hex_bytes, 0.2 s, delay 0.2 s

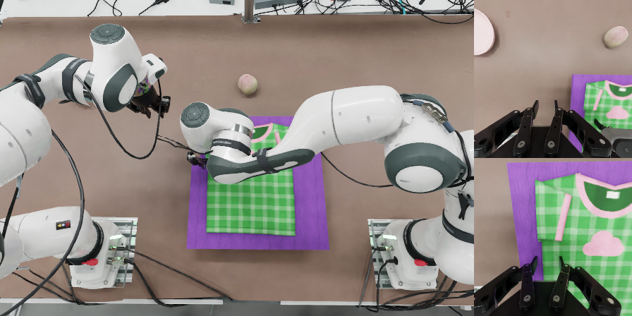R -104 939 283, 0 100 -4, 100 -1 -5, 53. L -279 821 424, 0 100 0, 100 0 -1, 40. Camera 1042, -2 95 32, 100 2 0

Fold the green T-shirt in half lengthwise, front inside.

7FC7FC80780980A7F967B8008008008008008008DB
